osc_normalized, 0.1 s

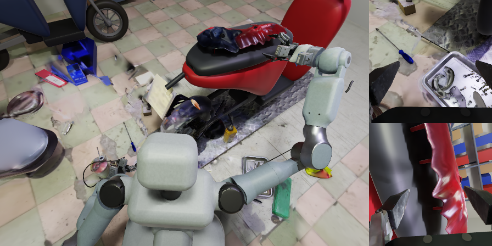R 658 -393 926, 74 59 -32, 41 -2 91, 79. L 309 330 241, 80 -21 -56, -25 -97 0, 101. Camera -156 -46 1485, 53 2 -85, 6 -100 1

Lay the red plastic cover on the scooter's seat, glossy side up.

[-0.094, -0.067, 0.032, -0.002, 0.005, 0.000, -0.58, 0.000, 0.000, 0.000, 0.000, 0.000, 0.000, -1.00]
